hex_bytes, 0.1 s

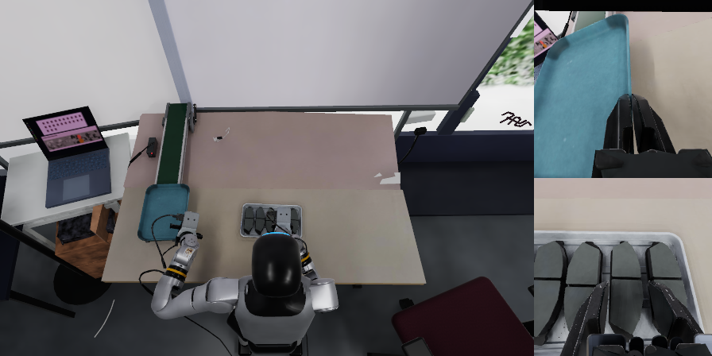R 54 1154 519, 5 66 75, 100 -1 -6, 39. L -303 1092 498, -25 49 84, 91 42 2, 3. Camera 1189, 0 85 53, 100 1 0

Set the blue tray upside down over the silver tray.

87B7E17AA83D8347EC86885F7DC7BF809807804FFF
